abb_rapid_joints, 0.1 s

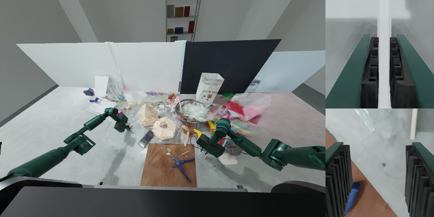R joints -81 66 60 -116 28 108 97, 290 -279 100, 0 0 -100, -67 -74 0, 28. L joints 46 69 -55 -42 -54 72 73, 528 395 22, 0 -26 -97, -100 -1 0, 7. Torso joints 14. Base. Camera 59 0 844, 67 5 -74, 2 -100 -4
T_ROB_R: MoveAbsJ [-80.7,65.9,59.5,-115.6,27.8,108.4,96.5], vmax, fine, tool0;
T_ROB_R: g_MoveTo 28.2;
T_ROB_L: MoveAbsJ [46.2,69.1,-54.8,-42.1,-54.2,71.8,72.5], vmax, fine, tool0;
T_ROB_L: g_MoveTo 6.7;
Set_torso [14.2];
Set_base [0.0,0.0,0.0];

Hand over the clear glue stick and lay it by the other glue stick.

T_ROB_R: g_MoveTo 28.5;
T_ROB_L: g_MoveTo 20.0;
Set_base [0.0,0.1,0.0];
